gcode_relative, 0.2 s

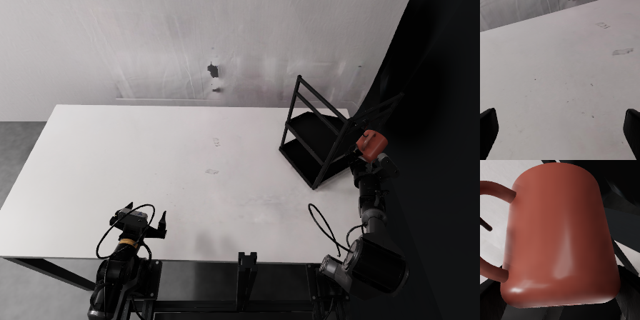R 349 -415 221, 94 -25 -23, -35 -72 -60, 83. L 173 280 145, 92 -9 -38, -17 -97 -19, 100. Camera -181 -2 951, 57 -1 -82, 1 -100 2

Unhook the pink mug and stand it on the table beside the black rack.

T1 G91 G1 X-5.5 Y-4.5 Z0.3 A0.0 B0.0 C0.0 S42.1
